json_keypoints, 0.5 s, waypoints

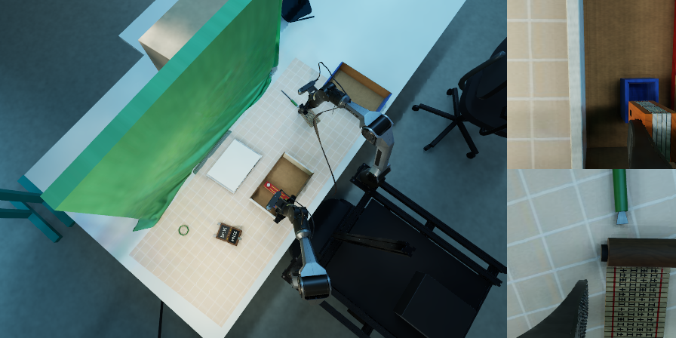R 457 -391 84, 21 -7 -98, -25 -97 1, 93. L 257 113 80, 27 1 -96, 3 -100 0, 19. Camera 319 238 1218, 13 -16 -98, -78 -63 0
{"right": {"points": [431.4, -383.0, 201.2, 470.9, -336.2, 83.5, 442.8, -445.6, 84.8]}, "left": {"points": [224.2, 111.1, 195.0, 257.6, 93.0, 79.5, 256.5, 132.3, 79.7]}}

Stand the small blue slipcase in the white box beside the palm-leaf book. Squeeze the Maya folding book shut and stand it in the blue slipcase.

{"right": {"points": [433.0, -387.0, 195.0, 473.4, -340.2, 77.6, 445.3, -449.9, 78.8]}, "left": {"points": [223.9, 111.2, 195.1, 257.1, 102.6, 79.7, 256.5, 122.6, 79.8]}}
